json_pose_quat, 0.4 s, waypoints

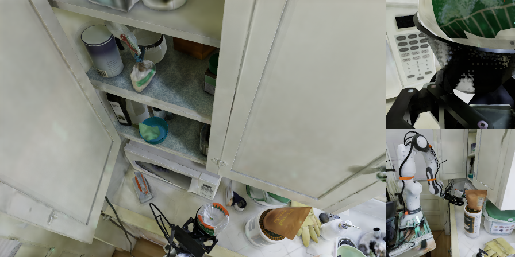R 434 -88 170, 66 -68 -33, -71 -70 0, 72. Camera 245 9 1252, 51 -6 -85, -11 -99 1
{"arm": {"position": [0.434, -0.088, 0.170], "rotation": [0.227, 0.751, -0.314, 0.534], "gripper": 0.072}}

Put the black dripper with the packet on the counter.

{"arm": {"position": [0.438, -0.081, 0.059], "rotation": [0.301, 0.691, -0.410, 0.513], "gripper": 0.032}}
